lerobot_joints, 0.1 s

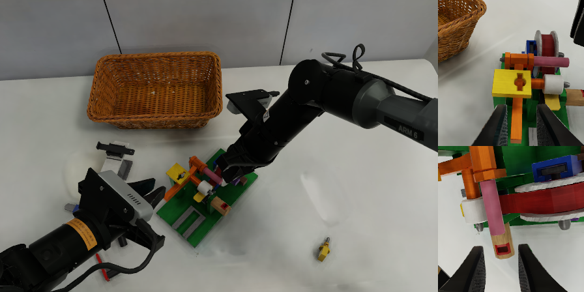R joints 29 102 -70 35 58 -23, 276 -33 135, -11 50 -86, 49 -72 -48, 21. L joints -31 71 -12 23 -28 -20, 240 103 161, 65 -61 -45, -66 -75 6, 19. Camera -1 15 684, 52 -4 -85, -9 -100 0
{"right_j1.pos": 28.9, "right_j2.pos": 102.2, "right_j3.pos": -69.6, "right_j4.pos": 35.3, "right_j5.pos": 57.8, "right_j6.pos": -23.1, "right_grip.pos": 21, "left_j1.pos": -30.9, "left_j2.pos": 71.0, "left_j3.pos": -12.1, "left_j4.pos": 22.7, "left_j5.pos": -28.4, "left_j6.pos": -20.2, "left_grip.pos": 19}

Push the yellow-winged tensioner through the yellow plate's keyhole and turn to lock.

{"right_j1.pos": 29.7, "right_j2.pos": 94.0, "right_j3.pos": -60.3, "right_j4.pos": 28.9, "right_j5.pos": 53.9, "right_j6.pos": -7.4, "right_grip.pos": 22, "left_j1.pos": -37.0, "left_j2.pos": 60.3, "left_j3.pos": -16.6, "left_j4.pos": 18.5, "left_j5.pos": -11.9, "left_j6.pos": -32.4, "left_grip.pos": 18}
